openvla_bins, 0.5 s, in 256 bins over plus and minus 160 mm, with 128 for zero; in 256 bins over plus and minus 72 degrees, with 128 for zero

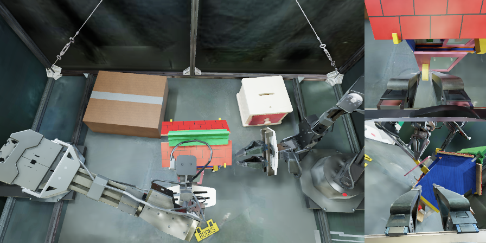R 176 114 683, -96 23 -14, -18 -93 -32, 19. L 3 188 653, -4 -10 99, 100 -2 4, 12. Camera 792, -1 -42 -91

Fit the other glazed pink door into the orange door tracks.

128 128 128 128 128 128 77 128 127 128 127 128 127 0
